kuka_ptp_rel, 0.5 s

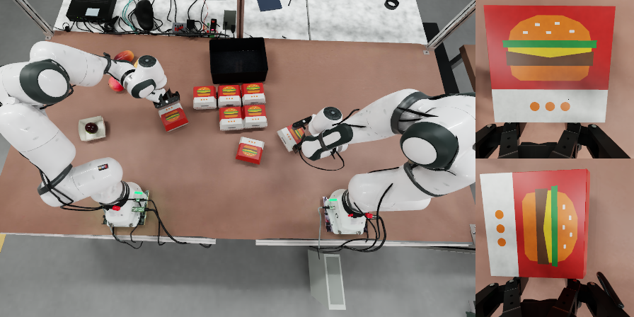R joints -7 4 42 -167 15 170 -9, 272 -330 27, -4 7 -100, 48 -87 -8, 60. L joints 25 29 -39 -131 38 149 108, 494 376 21, -1 0 -100, -46 89 0, 59. Camera -143 -2 1133, 30 0 -95, 3 -100 1

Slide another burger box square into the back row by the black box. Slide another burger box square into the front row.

R: PTP_REL {A1 18.41, A2 4.94, A3 -17.88, A4 10.17, A5 -19.47, A6 -5.62, A7 38.04}
R: GRIP(60.4)
L: PTP_REL {A1 -3.68, A2 -5.26, A3 -0.75, A4 -7.82, A5 -1.92, A6 4.05, A7 -12.95}
